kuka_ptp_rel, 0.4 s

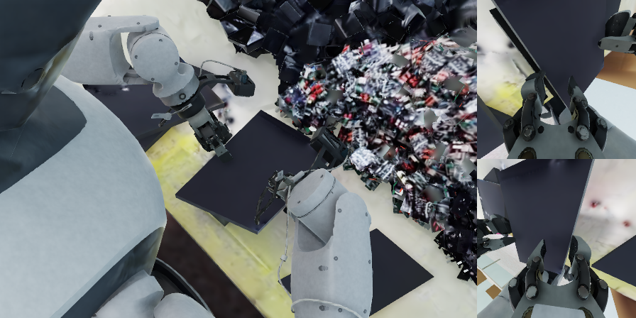R joints -71 -48 56 -117 -26 34 67, 338 -104 112, 21 46 -87, 16 -89 -43, 47. L joints 66 -55 -47 -111 21 21 -63, 313 38 112, 8 -58 -81, -34 -78 53, 40. Camera 37 -287 987, 30 30 -91, 71 -70 0

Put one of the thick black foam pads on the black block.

R: PTP_REL {A1 0.52, A2 -5.16, A3 -4.30, A4 3.96, A5 -3.17, A6 1.32, A7 -3.11}
R: GRIP(43.8)
L: PTP_REL {A1 3.54, A2 2.19, A3 -3.80, A4 3.59, A5 -0.15, A6 -8.28, A7 0.23}
L: GRIP(37.8)
